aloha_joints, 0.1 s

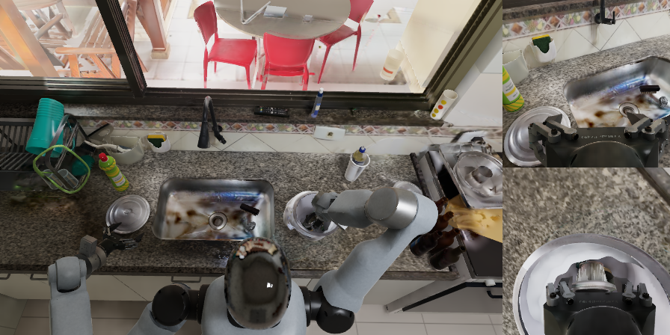R joints -95 -70 33 127 -63 24 -2, 386 -291 263, 22 -10 -97, -71 66 -24, 67. L joints 142 -54 -114 -122 -52 35 52, 301 461 373, 76 -30 -58, -38 -92 -3, 102. Camera -157 19 1479, 56 -1 -83, 1 -100 2
[2.478, -0.934, -1.995, -2.135, -0.904, 0.604, 0.910, 1.00, -1.654, -1.225, 0.584, 2.208, -1.107, 0.424, -0.036, 0.66]

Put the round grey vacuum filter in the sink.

[2.478, -0.934, -1.995, -2.135, -0.904, 0.604, 0.910, 1.00, -1.665, -1.223, 0.586, 2.207, -1.109, 0.421, -0.045, 0.67]
